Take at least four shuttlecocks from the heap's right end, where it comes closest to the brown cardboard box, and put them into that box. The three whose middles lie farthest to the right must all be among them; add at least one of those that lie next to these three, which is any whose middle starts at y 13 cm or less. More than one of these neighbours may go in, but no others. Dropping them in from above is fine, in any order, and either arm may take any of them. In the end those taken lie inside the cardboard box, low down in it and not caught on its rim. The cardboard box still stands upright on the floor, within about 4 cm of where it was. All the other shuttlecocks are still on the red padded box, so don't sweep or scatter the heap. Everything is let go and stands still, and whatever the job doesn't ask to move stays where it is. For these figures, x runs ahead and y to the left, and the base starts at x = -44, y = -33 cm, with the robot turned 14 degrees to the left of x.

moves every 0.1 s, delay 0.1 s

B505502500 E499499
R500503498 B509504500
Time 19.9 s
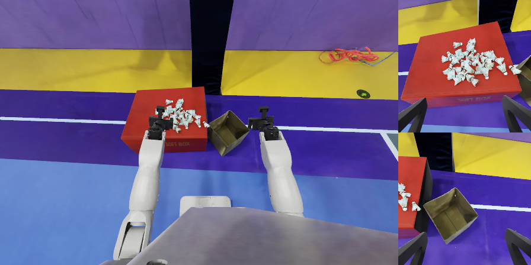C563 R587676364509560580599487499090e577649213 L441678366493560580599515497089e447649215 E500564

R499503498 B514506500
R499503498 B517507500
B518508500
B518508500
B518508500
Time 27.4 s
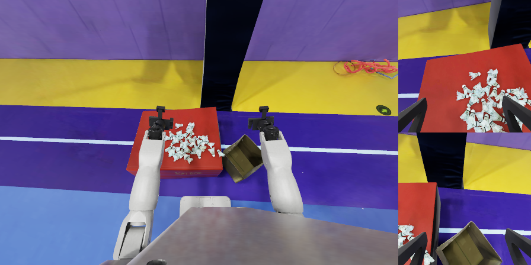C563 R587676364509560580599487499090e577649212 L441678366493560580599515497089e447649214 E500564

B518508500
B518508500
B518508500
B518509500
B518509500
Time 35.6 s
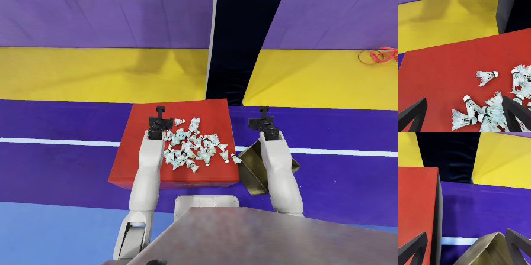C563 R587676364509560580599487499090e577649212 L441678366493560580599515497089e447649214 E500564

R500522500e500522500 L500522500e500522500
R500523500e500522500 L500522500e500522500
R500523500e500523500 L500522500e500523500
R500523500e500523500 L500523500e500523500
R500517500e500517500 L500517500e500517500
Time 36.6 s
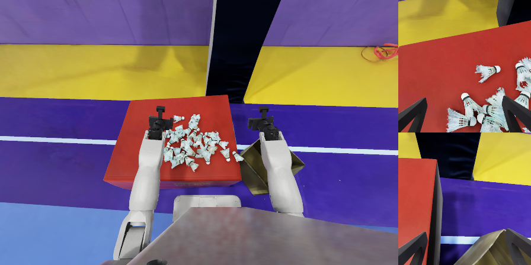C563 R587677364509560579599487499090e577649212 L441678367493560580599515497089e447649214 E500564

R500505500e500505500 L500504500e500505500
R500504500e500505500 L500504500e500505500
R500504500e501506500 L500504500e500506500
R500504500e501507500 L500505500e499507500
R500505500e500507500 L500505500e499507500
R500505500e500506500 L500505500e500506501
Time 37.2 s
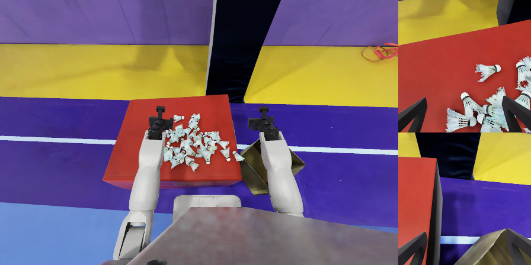C563 R587677364509560579599487499090e577649212 L441678367493560580599515497089e447649214 E500564

R500505500e500506500 L500504500e500506500
R500504500e500506500 L500504500e500506501
R500505500e500506500 L499505500e500506500
R500505500e500505500 L500505500e500505501
R500503500e500504500 L500503500e500504500
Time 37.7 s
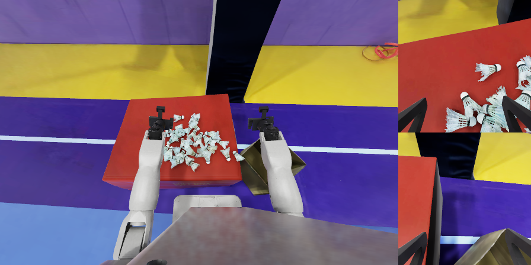C563 R587677364509560580599487499090e577649212 L441678367493560580599515497089e447649214 E500564

Re500504500 Le499504501
Re500504500 Le500504500
Re501504500 Le500504501
Re501504500 Le500504501
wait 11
R494508491496497501460
R489516482492494501460
R482528466485489501473
R479533457481486501494
R477536451478484500500
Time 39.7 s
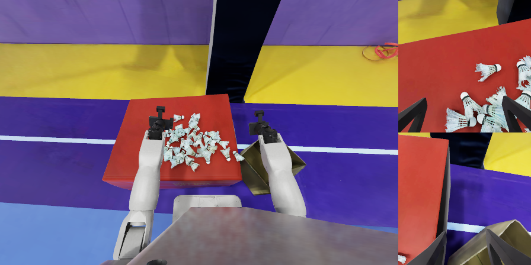C563 R580685356499571571599489512046e582648209 L441678367493560580599515497089e447649214 E500564

R478537449477483498500
R480539447479483497500
R490520469486491497500
R492518468484491495500e624442555 L501494501e500499500
R489515468483489494500e629441573 L502496501e500508500
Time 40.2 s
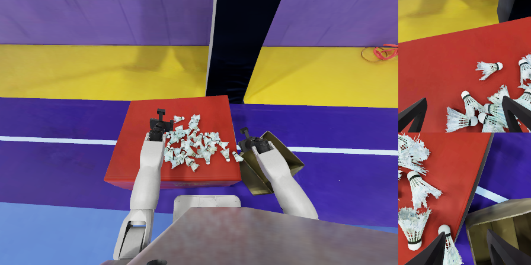C563 R568707334486589543593496537048e599645206 L441684366493560579599515497089e447650214 E500564

R485521459479484493500e631437588 L501502501e500513500
R499524454479486490500e619433587 L500509500
R509525450478488489500e604431580 L500507499
R520523453480491488500e585438566
R530520461483495489500e568448551
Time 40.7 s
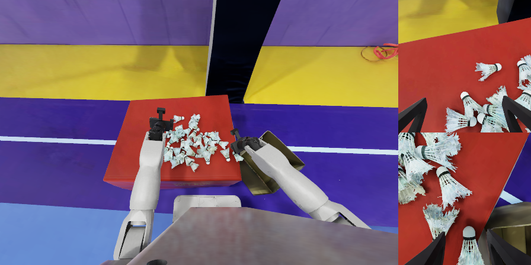C563 R554708330480592533587501549048e619635221 L441682367493560580599515497089e447649214 E500564

R535515471488497490500e551459536
R533508484493499492500e535471523
R524500499498500495500e518485511
R510495510
R498498504
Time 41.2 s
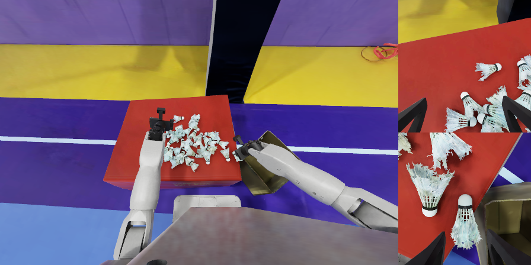C563 R563713321488597520585500552048e634623232 L441682367493560580599515497089e448649214 E500564

R497500500
R497501500
R497501500
R497501500
hold
hold
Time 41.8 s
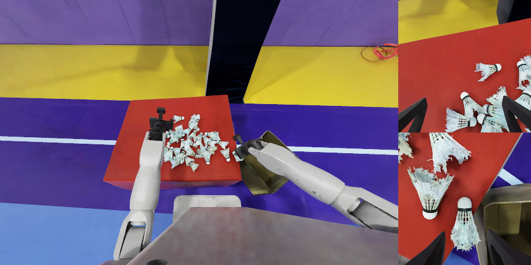C563 R562712322488597520585500552048e634623232 L441682367493560580599515497089e448649214 E500564

hold
R498515504
R496530506
R496533507
R497533504e492502518
R500534504e494501519
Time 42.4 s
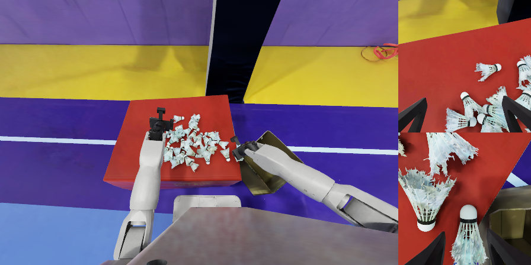C563 R560722322487597520585500553048e630625235 L441682367493560580599515497089e448649214 E500564

R505525508
R506516512
R502511505501500500495
R499509501500499500495
R499506499500500500495e501498508
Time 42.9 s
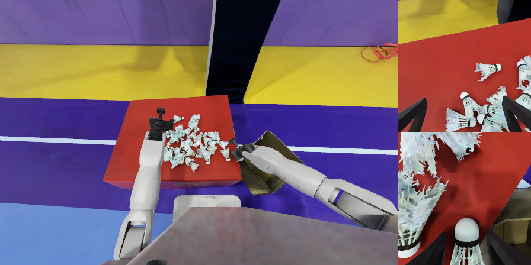C563 R560732323487597520585500553045e628625240 L441682367493560580599515497089e448649214 E500564

R501503502500500500495e502497507
R503499506500501500495
R504500504500501500495
R504503500500500499495
R504503500500500499495
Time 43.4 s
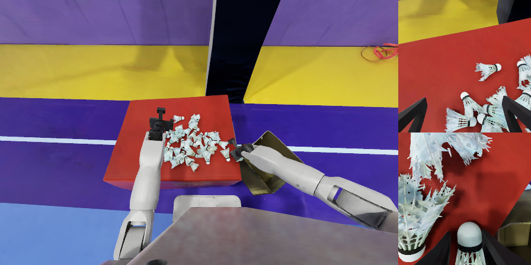C563 R559732324486597520584501554035e628625241 L441682367493560580599515497089e448649214 E500564

R503502499500500499495
R502501500500501500495
R501501500500500500495
R501502500500500500495
R501501500500500500495
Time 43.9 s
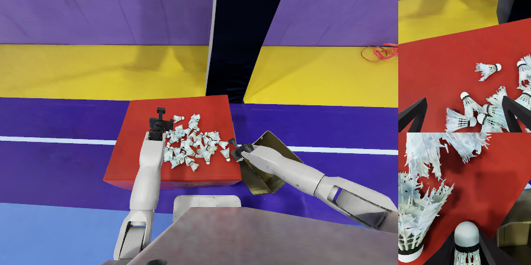C563 R559733324487597520584500554025e628625241 L441682367493560580599515497089e448649214 E500564

R501502499500500500495
R501502500500500500495
R500501500500500500495
R499492500500500500508
R500484500
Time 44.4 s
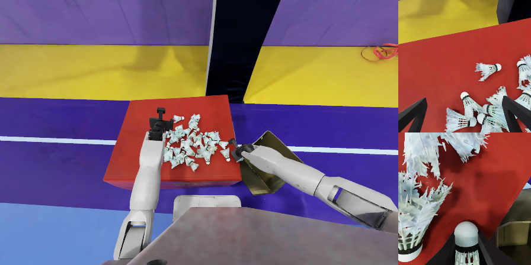C563 R560732324487597521584500554023e629624241 L441682367493560580599515497089e448649214 E500564

R502470501
R503462500e522482502
R509460498e527477503
R516460498
R515473505
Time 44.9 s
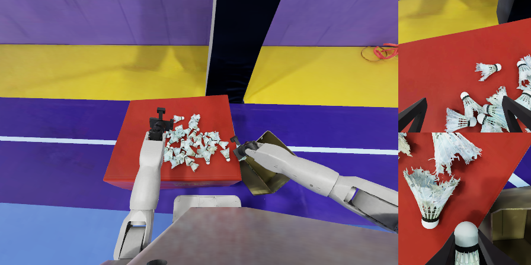C563 R562715322486597520584501554023e636618241 L441682367493560580599515497089e448649214 E500564

R508490504
R500502499
R496504496
R497502498
hold
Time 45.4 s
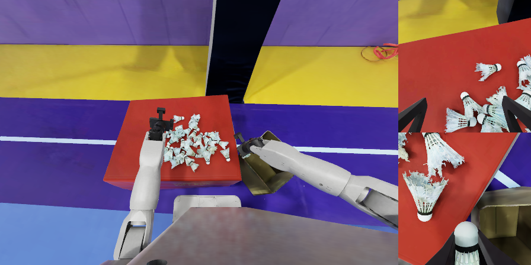C563 R564711324487597521584499554023e640614241 L441682367493560580599515497089e448649214 E500564

hold
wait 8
R507501498499495499500
R514500496499490499500
R528498496498482498500
R541492504500478496500e527459521
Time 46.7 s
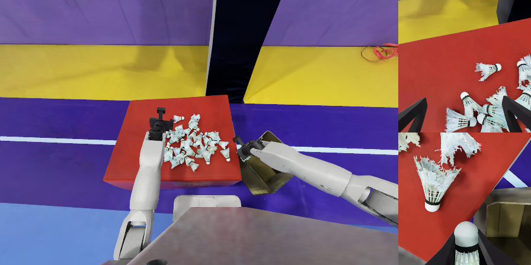C563 R564714318484598515578503563023e642612242 L441682367493560580599515497089e448649214 E500564

R548488509501475495500e527454523
R550488509501470496500e524455521
R553491504500466495500e522457516
R560494500499464494500e521461510
R562495500500464493500e518468504
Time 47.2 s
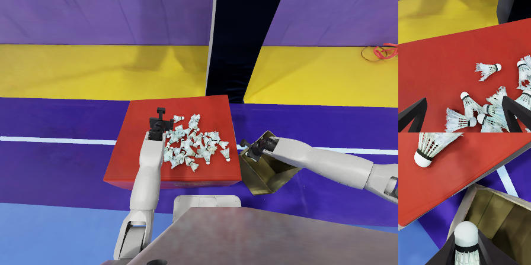C563 R579712315484599506547502588023e651597248 L441682367493560580599515497089e448649214 E500564

R560496502501466493500e515476498
R553499501501470494500
R544503498500472495500
R541505495500472496500
R540505498502473496500e507500485
